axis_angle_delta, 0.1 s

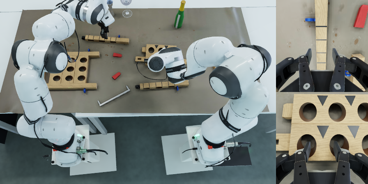R 463 -115 24, 56 -6 -83, -9 -100 1, 51. L 639 198 70, 0 0 -100, -99 11 0, 52. Camera -228 -16 1160, 39 1 -92, -1 -100 -2

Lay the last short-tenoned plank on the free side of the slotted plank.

right position: -1.9 -1.5 4.7; rotation: 0.56 0.31 -0.77 2.5; gripper: 5.1
left position: 0.0 0.0 0.0; gripper: 5.2
